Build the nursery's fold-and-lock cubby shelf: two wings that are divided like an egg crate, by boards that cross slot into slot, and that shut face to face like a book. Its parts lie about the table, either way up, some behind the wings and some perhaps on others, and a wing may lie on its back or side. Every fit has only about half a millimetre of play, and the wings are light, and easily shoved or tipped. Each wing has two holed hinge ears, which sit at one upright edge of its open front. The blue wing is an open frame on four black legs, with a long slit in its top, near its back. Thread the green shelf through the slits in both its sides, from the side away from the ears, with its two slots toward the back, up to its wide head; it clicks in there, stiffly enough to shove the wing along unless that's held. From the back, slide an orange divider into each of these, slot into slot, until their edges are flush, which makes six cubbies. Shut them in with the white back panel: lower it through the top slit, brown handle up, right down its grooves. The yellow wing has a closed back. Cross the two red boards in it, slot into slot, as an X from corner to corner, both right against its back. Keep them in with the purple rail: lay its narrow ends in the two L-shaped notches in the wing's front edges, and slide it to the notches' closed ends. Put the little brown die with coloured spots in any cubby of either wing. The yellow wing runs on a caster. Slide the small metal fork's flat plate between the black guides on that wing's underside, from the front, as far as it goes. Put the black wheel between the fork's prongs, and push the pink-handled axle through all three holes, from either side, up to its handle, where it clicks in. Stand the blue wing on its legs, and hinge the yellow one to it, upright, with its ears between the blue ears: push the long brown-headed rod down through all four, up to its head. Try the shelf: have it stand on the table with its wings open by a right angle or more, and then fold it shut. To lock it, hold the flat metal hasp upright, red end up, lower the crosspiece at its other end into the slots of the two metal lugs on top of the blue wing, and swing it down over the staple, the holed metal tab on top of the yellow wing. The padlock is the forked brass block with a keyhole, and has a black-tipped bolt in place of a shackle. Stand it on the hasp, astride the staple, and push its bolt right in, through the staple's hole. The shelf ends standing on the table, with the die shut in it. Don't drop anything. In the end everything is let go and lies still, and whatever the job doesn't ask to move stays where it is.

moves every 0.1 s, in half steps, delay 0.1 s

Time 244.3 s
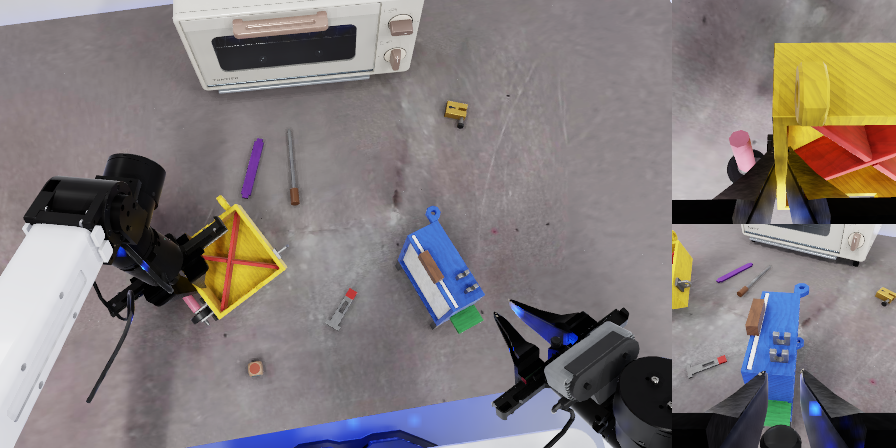C569 R548643280453549573584499555020 L453668290526596489579485559006

L461512432460504497495
L463516432460504497495
L475526450472504498495
L484532470484504498495
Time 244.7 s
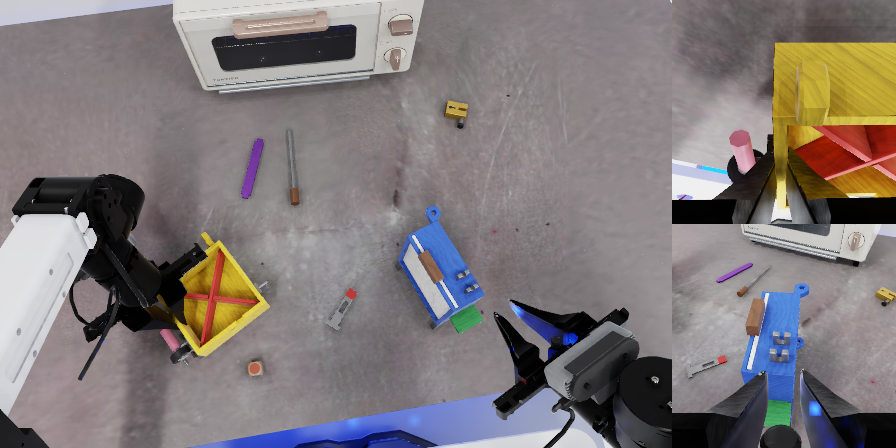C569 R548643280453549573584499555020 L447673278530588464578498562006

L489526488
L490518499
L492504503504504503495
L494498501
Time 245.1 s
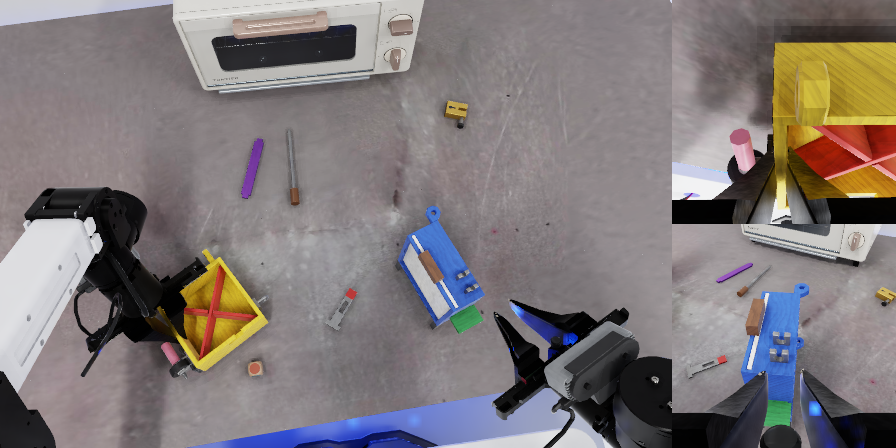C569 R548643280453549573584499555020 L446678275531586460579500562006

L494496501
L494494499
L492494499
L492494499
L494494499
L494496499
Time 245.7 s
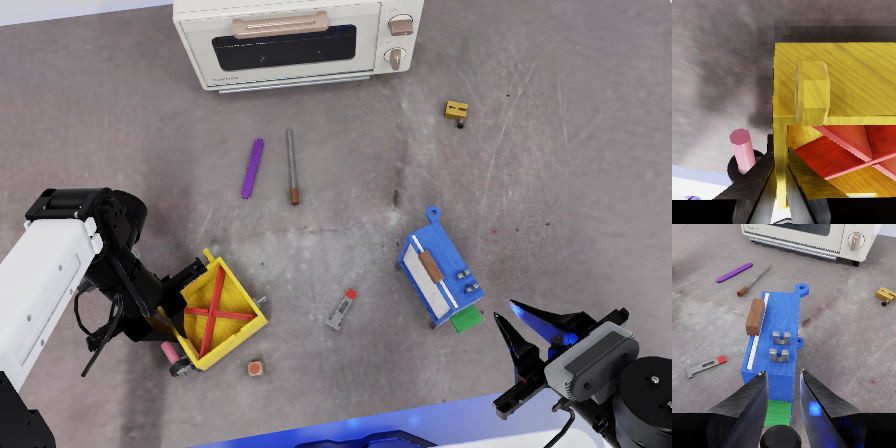C569 R548643280453549573584499555020 L446678276531586460579500561006

L496498499
hold
hold
hold
